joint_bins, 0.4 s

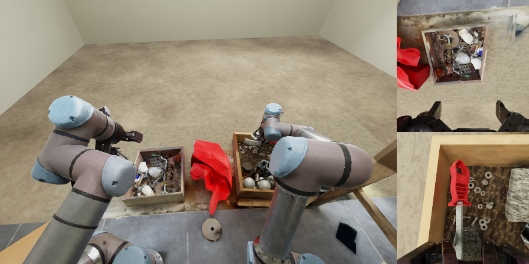R joints 79 -62 95 -130 -94 -103, 673 -312 84, 12 -8 -99, -99 -4 -12, 39. L joints 73 -126 111 -102 -81 -16, 375 370 423, 48 1 -88, -3 100 0, 87. Camera -47 60 922, 69 4 -72, 4 -100 -2

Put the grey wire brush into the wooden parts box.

128 135 132 118 128 128 0 128 128 128 128 128 128 254
